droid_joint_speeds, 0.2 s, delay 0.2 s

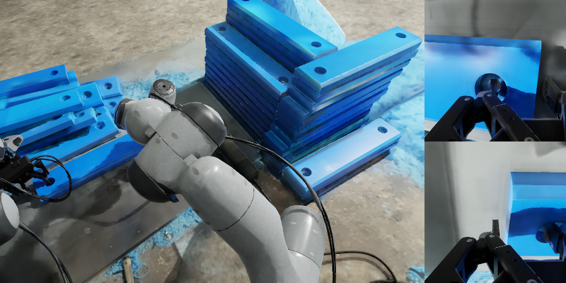R joints 37 47 -36 -100 60 154 -44, 742 -232 30, 39 6 -92, -14 99 1, 54. L joints -2 47 4 -80 -20 115 3, 685 225 24, -17 -25 -95, -18 96 -22, 56. Camera -110 -20 939, 57 -32 -76, -49 -87 0

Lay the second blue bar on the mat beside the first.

[0.26, -0.49, -0.26, -0.41, -0.30, -0.07, 0.12, 0.37, -0.01, -0.39, 0.01, -0.17, 0.05, -0.20, -0.07, 0.37]
